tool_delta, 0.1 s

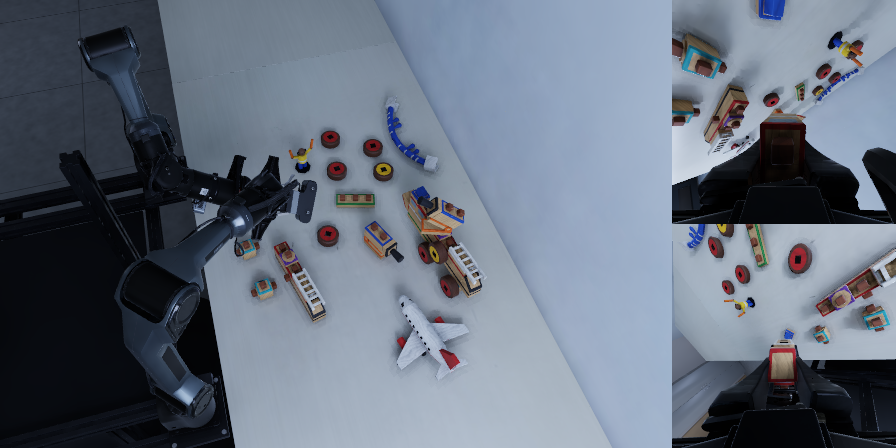R -145 924 680, -14 83 54, -22 51 -83, 31. L -167 971 711, 77 62 17, 21 -49 84, 31. Camera 1129, 0 83 56, 100 0 0

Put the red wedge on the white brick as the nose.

R501500498499500500488 L500500500500500500489
